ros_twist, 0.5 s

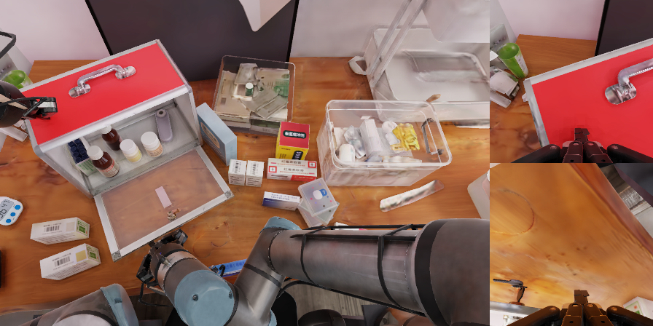R 214 189 56, 41 49 -77, -76 65 1, 0. L 442 383 261, 48 7 -87, 13 -99 -1, 0. Camera 79 -3 753, 45 -3 -89, -3 -100 2

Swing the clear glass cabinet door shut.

right_twist: {linear: {x: 0.019, y: 0.011, z: 0.046}, angular: {x: 0.00, y: 0.00, z: 0.00}}
right_gripper: {position: 0.000}
left_twist: {linear: {x: 0.000, y: 0.000, z: 0.000}, angular: {x: 0.00, y: 0.00, z: 0.00}}
left_gripper: {position: 0.000}
